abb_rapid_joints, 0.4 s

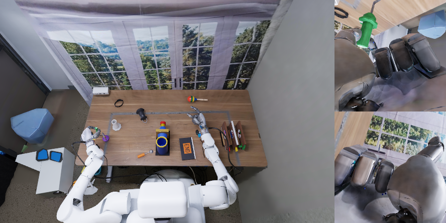R joints -52 -30 -19 -82 37 15 0, 642 -211 191, 47 87 15, -83 37 43, 95, tips -59 -116 225, -58 -230 224, -17 -149 123, 4 -150 118, 19 -160 112. L joints 83 62 -13 -122 -25 46 31, 551 479 194, 58 -22 -78, 36 93 1, 15, tips -64 148 221, -66 174 223, -35 144 125, -13 145 122, 3 153 113. Camera -113 -18 1442, 53 -2 -85, -7 -100 -2
T_ROB_R: MoveAbsJ [-52.0,-30.5,-19.0,-81.7,37.3,14.9,0.1], vmax, fine, tool0;
T_ROB_R: g_MoveTo 95.0;
T_ROB_R: Set_thumb [-59.4,-115.5,224.7];
T_ROB_R: Set_index [-58.0,-230.2,223.9];
T_ROB_R: Set_middle [-16.8,-148.9,123.1];
T_ROB_R: Set_ring [3.8,-149.8,117.8];
T_ROB_R: Set_little [18.8,-160.1,111.7];
T_ROB_L: MoveAbsJ [83.4,62.2,-13.3,-121.6,-25.1,46.3,31.0], vmax, fine, tool0;
T_ROB_L: g_MoveTo 14.8;
T_ROB_L: Set_thumb [-63.7,148.4,220.5];
T_ROB_L: Set_index [-66.2,174.2,222.7];
T_ROB_L: Set_middle [-34.6,144.4,124.6];
T_ROB_L: Set_ring [-12.7,145.0,122.0];
T_ROB_L: Set_little [3.3,152.7,113.4];

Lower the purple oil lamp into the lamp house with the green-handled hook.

T_ROB_L: MoveAbsJ [81.2,62.3,-12.2,-123.3,-26.1,49.1,31.5], vmax, fine, tool0;
T_ROB_L: g_MoveTo 0.0;
T_ROB_L: Set_index [-66.1,174.1,222.6];
